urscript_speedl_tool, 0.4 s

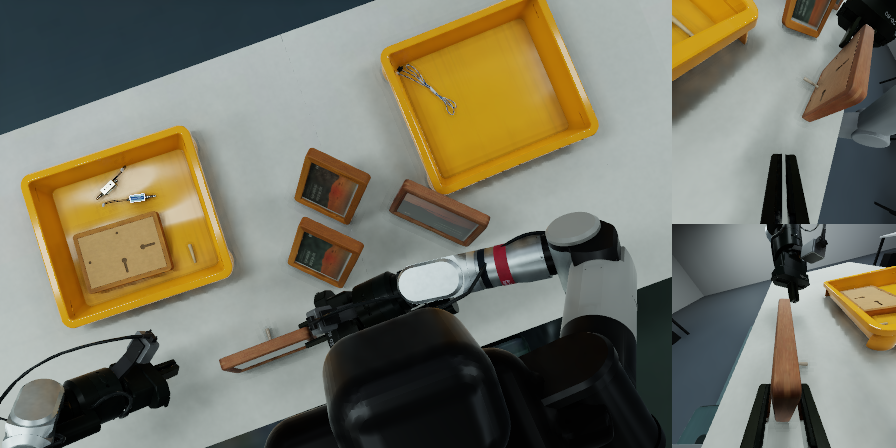R -60 1205 -147, -82 39 -41, -34 25 91, 21. L -312 1216 -209, 65 73 19, 69 -48 -54, 0. Camera 1294, -1 100 5, 100 1 0

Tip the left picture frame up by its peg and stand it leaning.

speedl(in_tool([-0.009, -0.001, -0.028, 0.07, -0.01, 0.14]), a=5) # right
rq_move(1) # right
speedl(in_tool([-0.055, 0.174, 0.147, 0.20, -0.01, 1.06]), a=5) # left
rq_move(255) # left
